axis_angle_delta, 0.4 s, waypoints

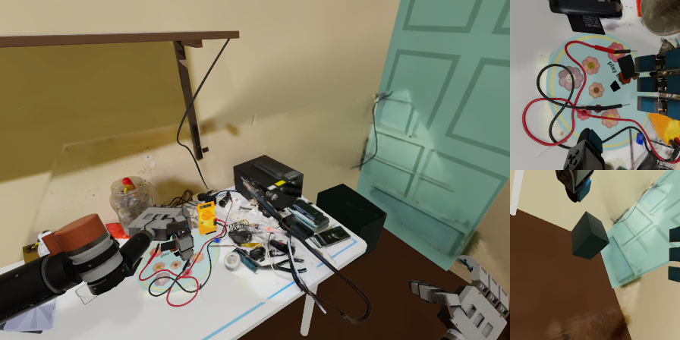R 565 -517 -8, 70 10 -70, -11 99 3, 141, tips -102 -34 150, -164 -201 127, -135 -219 125, -105 -237 123. L 635 228 72, -15 -2 -99, 87 46 -14, 76, tips -101 55 141, -119 147 144, -91 162 142, -60 172 138. Base. Camera 124 -1 655, 86 1 -51, 0 -100 -1

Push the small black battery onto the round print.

right position: 0.0 0.0 0.0; gripper: 14.2; thumb: 0.0 0.0 0.0; ring: 0.0 0.0 0.0
left position: 0.7 0.6 1.0; rotation: 0.13 0.00 0.99 0.9; gripper: 8.0; thumb: 0.0 0.0 0.0; index: 0.0 0.0 0.0; middle: 0.0 0.0 0.0; ring: 0.0 0.0 0.0
base: 0.0 0.0 0.0
